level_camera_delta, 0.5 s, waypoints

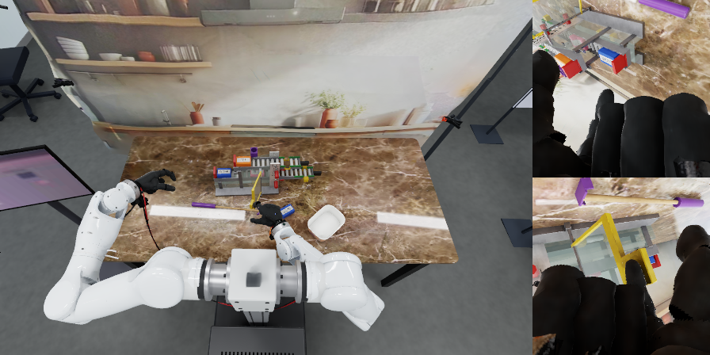R -42 1153 524, -89 42 17, -15 8 -99, 45, tips -4 -111 212, 8 -174 198, -24 -127 100, -12 -128 91, 9 -120 81. L -374 995 573, 89 45 -1, -20 42 88, 52, tips -39 112 206, -24 173 201, -28 125 101, -16 123 93, 2 118 87. Camera 1264, 0 85 53, 100 0 0

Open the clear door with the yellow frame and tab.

R445502532504496504499t500500500i500500500 L500500500500500500499t500500500i500499500
